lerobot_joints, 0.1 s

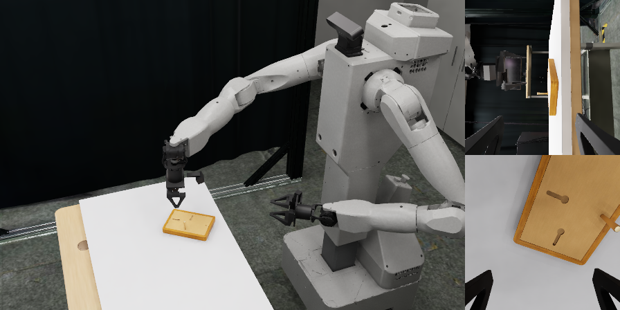R joints -73 -12 78 50 24 38 83, 756 -7 112, 2 -2 -100, 25 97 -1, 89. L joints -21 44 -31 -117 -65 10 -15, 408 102 45, 85 -52 0, 0 0 -100, 63. Torso joints -402. Base. Head 0 29. Camera 1083 1469 1328, -29 -77 -56, -94 35 0
{"right_j1.pos": -73.0, "right_j2.pos": -12.4, "right_j3.pos": 77.8, "right_j4.pos": 50.5, "right_j5.pos": 24.1, "right_j6.pos": 38.4, "right_j7.pos": 83.5, "right_grip.pos": 99, "left_j1.pos": -20.9, "left_j2.pos": 43.6, "left_j3.pos": -30.9, "left_j4.pos": -117.2, "left_j5.pos": -64.8, "left_j6.pos": 10.3, "left_j7.pos": -15.4, "left_grip.pos": 70, "t1.pos": -402.0, "forward.pos": 0.0, "left.pos": 0.0, "turn_left.pos": 0.0, "pan.pos": 0.0, "tilt.pos": 28.9}

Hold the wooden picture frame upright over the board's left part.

{"right_j1.pos": -73.0, "right_j2.pos": -12.4, "right_j3.pos": 77.8, "right_j4.pos": 50.5, "right_j5.pos": 24.1, "right_j6.pos": 38.4, "right_j7.pos": 83.5, "right_grip.pos": 99, "left_j1.pos": -20.9, "left_j2.pos": 43.6, "left_j3.pos": -30.9, "left_j4.pos": -117.2, "left_j5.pos": -64.8, "left_j6.pos": 10.3, "left_j7.pos": -15.4, "left_grip.pos": 71, "t1.pos": -402.0, "forward.pos": 9.7, "left.pos": 1.6, "turn_left.pos": 0.0, "pan.pos": 0.0, "tilt.pos": 28.9}
